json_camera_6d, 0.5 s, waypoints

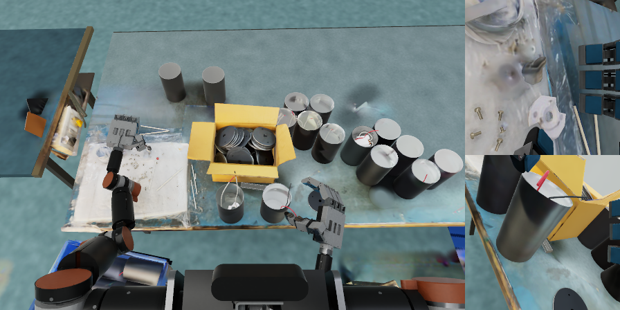R 225 180 1081, -63 -2 77, -66 54 -53, 110, tips -101 -43 147, -143 -173 141, -116 -192 138, -86 -208 137. L -437 -67 1406, -18 39 90, -45 -85 28, 50, tips -100 62 138, -106 126 139, -78 141 137, -49 152 132. Camera 1232, -2 -48 -88
{"right": {"position": [0.225, 0.180, 1.081], "rotation": [0.409, 0.840, 0.355, -0.656, 0.542, -0.525], "gripper": 0.110, "thumb": [-0.101, -0.043, 0.147], "index": [-0.143, -0.173, 0.141], "middle": [-0.116, -0.192, 0.138], "ring": [-0.086, -0.208, 0.137]}, "left": {"position": [-0.437, -0.067, 1.406], "rotation": [-0.875, 0.352, -0.334, -0.448, -0.849, 0.280], "gripper": 0.050, "thumb": [-0.100, 0.062, 0.138], "index": [-0.106, 0.126, 0.139], "middle": [-0.078, 0.141, 0.137], "ring": [-0.049, 0.152, 0.132]}}

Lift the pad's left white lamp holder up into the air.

{"right": {"position": [0.225, 0.180, 1.081], "rotation": [0.410, 0.840, 0.355, -0.656, 0.542, -0.525], "gripper": 0.113, "thumb": [-0.101, -0.043, 0.147], "index": [-0.142, -0.172, 0.142], "middle": [-0.115, -0.191, 0.138], "ring": [-0.086, -0.207, 0.137]}, "left": {"position": [-0.440, -0.052, 1.411], "rotation": [-0.961, 0.194, -0.196, -0.266, -0.840, 0.472], "gripper": 0.054, "thumb": [-0.100, 0.062, 0.138], "index": [-0.106, 0.126, 0.139], "middle": [-0.078, 0.141, 0.137], "ring": [-0.049, 0.152, 0.132]}}
